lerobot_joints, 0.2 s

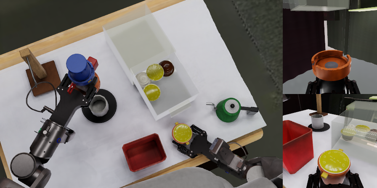R joints 3 51 -92 -75 20 -52 -40, 220 -178 20, 79 55 -28, 57 -82 0, 52. L joints -27 52 72 -101 135 25 -2, 428 28 262, 64 -77 -1, 77 64 0, 48. Camera 97 9 1214, 24 -10 -97, -39 -92 0
{"right_j1.pos": 2.8, "right_j2.pos": 51.4, "right_j3.pos": -92.3, "right_j4.pos": -75.5, "right_j5.pos": 20.0, "right_j6.pos": -52.4, "right_j7.pos": -40.4, "right_grip.pos": 74, "left_j1.pos": -27.5, "left_j2.pos": 52.3, "left_j3.pos": 72.2, "left_j4.pos": -100.6, "left_j5.pos": 134.8, "left_j6.pos": 25.0, "left_j7.pos": -1.9, "left_grip.pos": 68}

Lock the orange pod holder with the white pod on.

{"right_j1.pos": 2.8, "right_j2.pos": 51.6, "right_j3.pos": -92.3, "right_j4.pos": -76.0, "right_j5.pos": 20.0, "right_j6.pos": -52.2, "right_j7.pos": -40.5, "right_grip.pos": 53, "left_j1.pos": -27.5, "left_j2.pos": 52.3, "left_j3.pos": 72.2, "left_j4.pos": -100.6, "left_j5.pos": 134.8, "left_j6.pos": 25.0, "left_j7.pos": -1.9, "left_grip.pos": 48}
